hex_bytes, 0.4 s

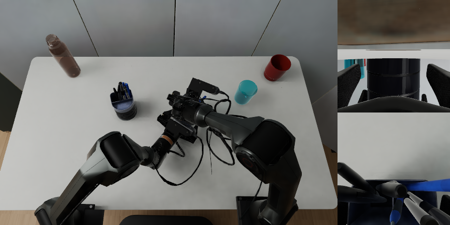R 89 773 367, 22 86 45, 90 0 -43, 98. L 68 829 340, 54 30 79, -82 0 57, 97. Camera 863, 0 92 40, 100 0 0

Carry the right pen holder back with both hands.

8067FD8017F380280E2968048047FC7FC7F67EF2A3
